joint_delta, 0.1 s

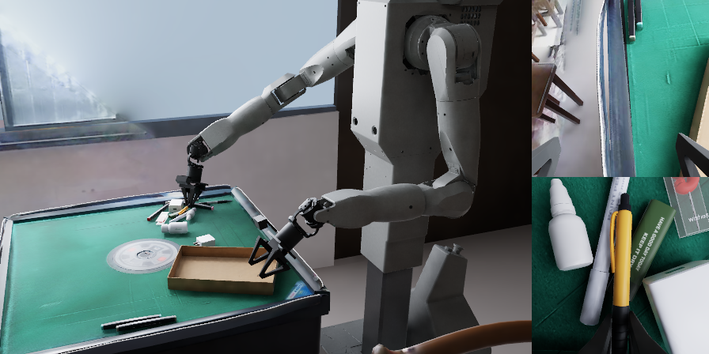R joints -31 -51 53 55 -21 -17 44, 608 -464 23, 28 32 -91, 75 -66 0, 12. L joints -6 8 -1 -98 0 40 1, 594 267 127, 78 4 -62, -4 -99 -12, 89. Torso joints -170. Base. Camera 1055 1551 882, -33 -88 -34, -94 35 0

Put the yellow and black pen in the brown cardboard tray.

R500500500499500501500488 L500500500500500500500499 B500500500
